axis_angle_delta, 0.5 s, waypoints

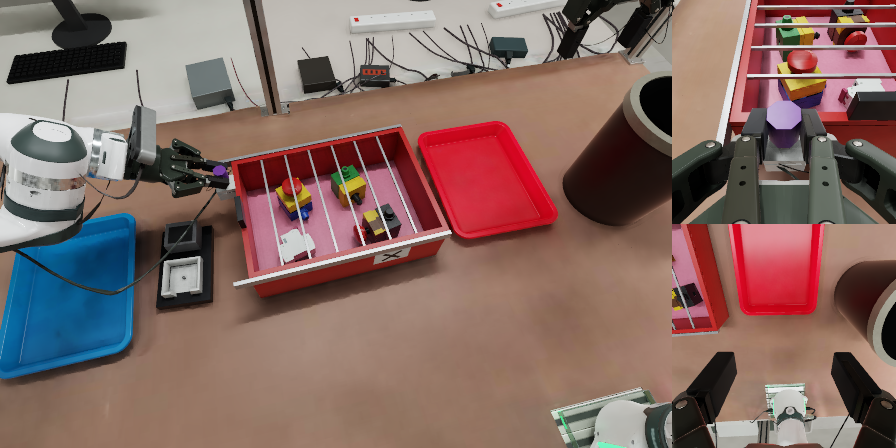R 544 -498 431, -7 -4 -100, -2 -100 4, 83. L 657 135 154, 2 -82 -57, -100 -3 0, 27. Camera 143 -7 790, 47 -10 -88, -22 -98 -1

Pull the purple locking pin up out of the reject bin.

left position: -0.3 0.2 6.1; rotation: 0.82 0.24 0.51 1.0; gripper: 0.0
